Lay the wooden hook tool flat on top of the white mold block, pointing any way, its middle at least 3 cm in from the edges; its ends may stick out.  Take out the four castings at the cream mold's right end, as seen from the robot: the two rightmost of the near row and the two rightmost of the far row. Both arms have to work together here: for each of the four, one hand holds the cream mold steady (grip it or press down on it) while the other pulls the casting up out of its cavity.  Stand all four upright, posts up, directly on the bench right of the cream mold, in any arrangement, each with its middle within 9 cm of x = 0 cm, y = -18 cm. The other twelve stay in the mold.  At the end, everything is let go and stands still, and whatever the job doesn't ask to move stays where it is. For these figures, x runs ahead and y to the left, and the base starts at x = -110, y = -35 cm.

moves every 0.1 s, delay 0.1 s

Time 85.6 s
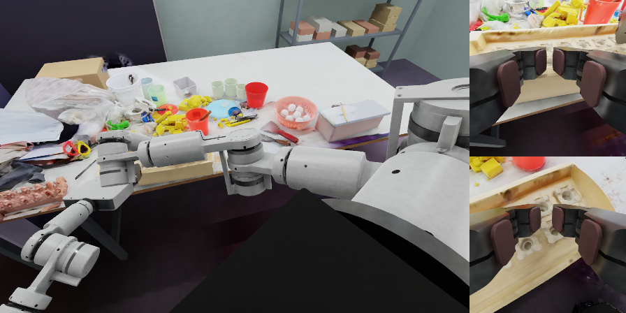C548 R446679418521577560595498469027e504595344 L396675393504548588600499496022e388630214 E458548

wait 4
R500501501500500500496
R501503501
R501503501
R500502501
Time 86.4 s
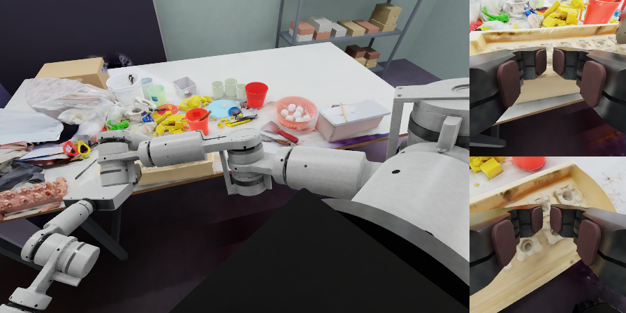C548 R446679418521577560595498469022e504595344 L396675393504548588600499496022e388630214 E458548

R500502500
R500503500
R500503500
R501503500
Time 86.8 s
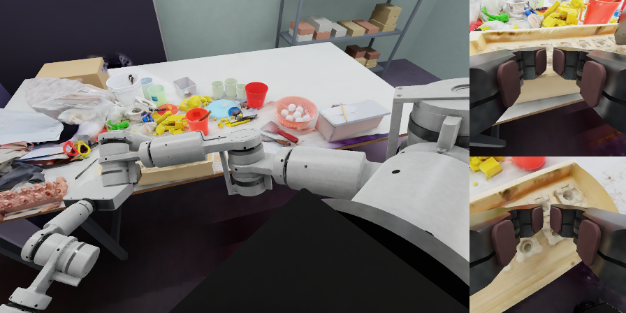C548 R446680419521577560595498469022e505595344 L396675393504548588600499496022e388630214 E458548

R500503500
R500503501
R500502500
R500501500
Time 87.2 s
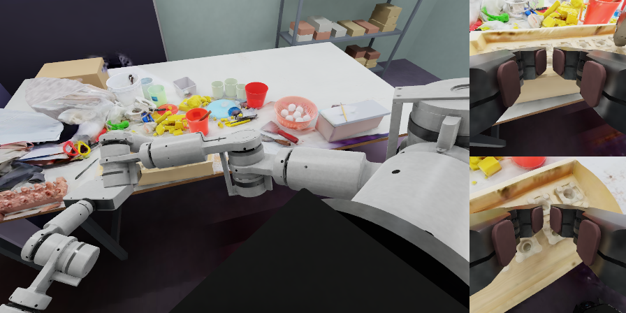C548 R446681419521577560595498469022e505596344 L396675393504548588600499496022e388630214 E458548

R500502500
R500503500
hold
hold
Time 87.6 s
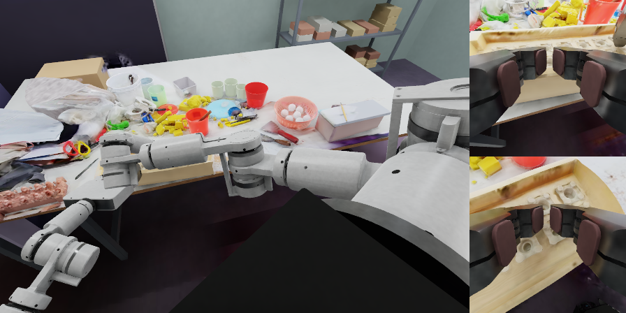C548 R446682419521577561595498469022e505596344 L396675393504548588600499496022e388630214 E458548

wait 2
R499500499
R499500498
R499500498
hold
